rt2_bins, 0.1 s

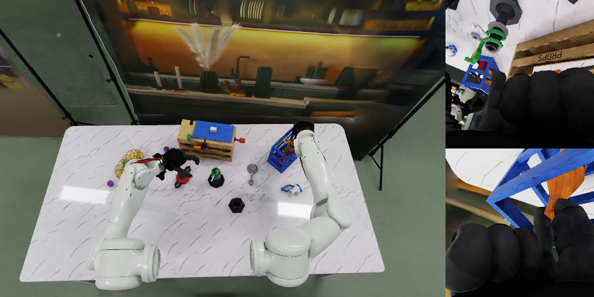R 609 -447 145, 19 28 -94, -83 55 0, 11, tips 6 -135 188, 8 -168 190, 10 -130 121, 20 -128 110, 29 -125 98. L 418 73 198, -37 -55 -75, 91 -36 -18, 58, tips -59 120 183, -55 199 185, -16 137 116, -2 136 108, 9 134 100. Camera -108 -41 1298, 50 -2 -87, -4 -100 0

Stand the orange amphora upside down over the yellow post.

0 129 128 129 128 127 130 176 128 128 128 128 128 128 128 128 128 128 128 128 128 128 128 128 128 128 128 128 128 99 128 128 128 128 128 128 128 128 128 128 128 128 128 128 128
